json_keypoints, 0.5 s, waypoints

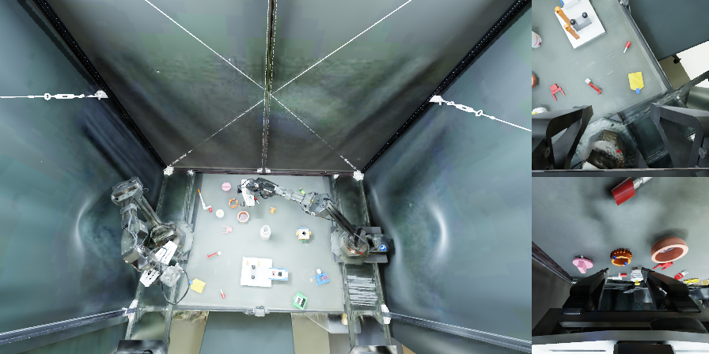R 226 134 71, -12 49 -86, -97 -23 1, 63. L -147 332 334, -14 -29 -95, -86 51 -3, 64. Camera -196 16 1252, 43 -2 -90, 1 -100 3
{"right": {"points": [240.4, 75.4, 174.8, 265.8, 143.8, 71.0, 185.5, 124.8, 71.7]}, "left": {"points": [-130.7, 367.7, 447.3, -183.4, 353.6, 332.5, -111.4, 311.1, 335.1]}}

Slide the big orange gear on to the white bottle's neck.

{"right": {"points": [240.0, 86.3, 165.7, 269.2, 153.4, 61.8, 187.2, 137.5, 62.1]}, "left": {"points": [-130.7, 367.5, 447.3, -183.3, 353.6, 332.4, -111.4, 311.1, 335.0]}}
